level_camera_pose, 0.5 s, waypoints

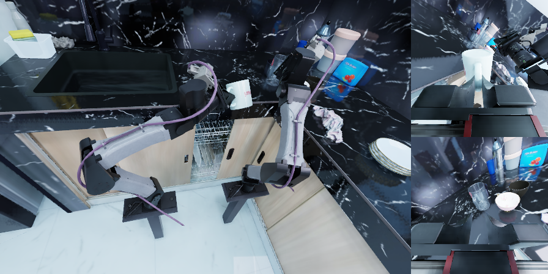R 366 274 682, 40 -4 92, 87 34 -36, 34. L 131 337 540, 60 -11 79, 60 -60 -53, 13. Camera 416, 8 72 69, 99 -11 0
R591568421540496592587534464034 L533584385560489579560440447013

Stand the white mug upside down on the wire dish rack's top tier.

R598574424539515591591508459034 L530602377554485583575465445000
